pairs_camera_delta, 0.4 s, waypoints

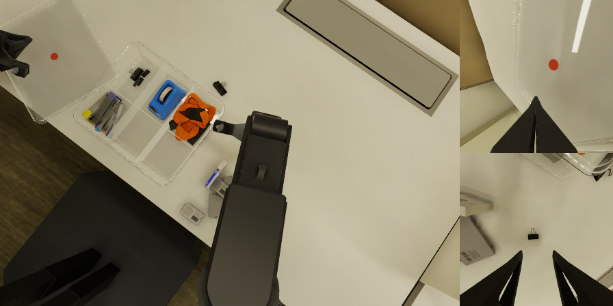R 71 -35 783, 3 0 100, 23 -97 -1, 49. L -516 -289 820, 42 -47 78, -43 65 63, 0. Camera 832, 0 -12 -99

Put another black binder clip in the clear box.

R: position x=-3 y=+7 z=+16 rotation rx=-1.3 ry=-0.4 rz=+0.0 grip=+2 | L: position x=+0 y=+0 z=+0 rotation rx=-0.1 ry=+0.1 rz=-0.1
